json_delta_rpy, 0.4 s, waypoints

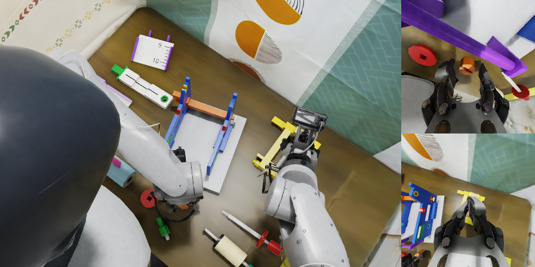R 513 -231 201, 79 21 -57, 26 -97 0, 0. L 244 -62 27, 0 0 -100, 66 -75 0, 50. Camera 113 -203 1105, 28 19 -94, 55 -83 0

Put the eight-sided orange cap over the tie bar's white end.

{"right": {"position": {"x": 0.0, "y": -0.1, "z": 0.2}, "rotation": {"roll": 0.0, "pitch": -0.1, "yaw": -0.1}, "grip": 0.01}, "left": {"position": {"x": -0.8, "y": 0.2, "z": -3.2}, "rotation": {"roll": 0.1, "pitch": 0.1, "yaw": -0.2}, "grip": 0.00}}
